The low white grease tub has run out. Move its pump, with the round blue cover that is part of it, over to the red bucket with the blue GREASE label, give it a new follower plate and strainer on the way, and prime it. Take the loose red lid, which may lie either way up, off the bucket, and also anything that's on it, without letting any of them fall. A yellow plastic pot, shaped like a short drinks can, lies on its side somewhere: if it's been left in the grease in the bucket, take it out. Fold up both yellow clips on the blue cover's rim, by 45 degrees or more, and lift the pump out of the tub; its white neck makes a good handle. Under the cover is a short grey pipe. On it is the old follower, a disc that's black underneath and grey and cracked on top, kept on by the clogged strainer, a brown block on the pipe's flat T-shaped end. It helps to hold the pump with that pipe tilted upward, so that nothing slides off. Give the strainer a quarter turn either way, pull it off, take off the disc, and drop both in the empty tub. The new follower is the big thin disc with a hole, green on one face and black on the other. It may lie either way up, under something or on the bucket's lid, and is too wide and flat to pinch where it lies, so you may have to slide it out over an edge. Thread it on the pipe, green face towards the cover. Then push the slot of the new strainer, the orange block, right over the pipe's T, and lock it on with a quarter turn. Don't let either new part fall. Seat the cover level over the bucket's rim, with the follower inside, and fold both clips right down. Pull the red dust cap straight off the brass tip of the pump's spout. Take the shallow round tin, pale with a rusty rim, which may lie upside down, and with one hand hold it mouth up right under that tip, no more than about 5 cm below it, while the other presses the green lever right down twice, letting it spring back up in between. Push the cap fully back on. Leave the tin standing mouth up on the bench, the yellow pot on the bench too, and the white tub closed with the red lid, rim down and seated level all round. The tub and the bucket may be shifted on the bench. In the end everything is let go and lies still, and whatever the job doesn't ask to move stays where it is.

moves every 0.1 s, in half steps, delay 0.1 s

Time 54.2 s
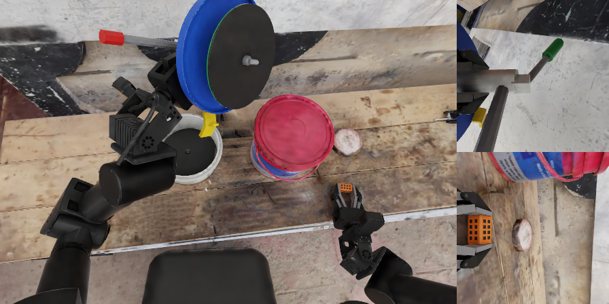C571 R603708298509528596600499491042e634631217 L498613343557496582459412524030e426677261

R478368528529464464490
R474362534539460455490
R470364534541460453490
R462368535543460451490
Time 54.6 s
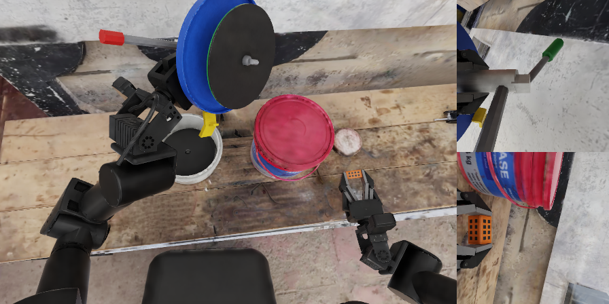C571 R596682304485505599594470516042e634618212 L498613343557496582459412524030e426677261

R458366535544462449490
R446370536544464445490
R438374537544466443490
R424378534544466443490
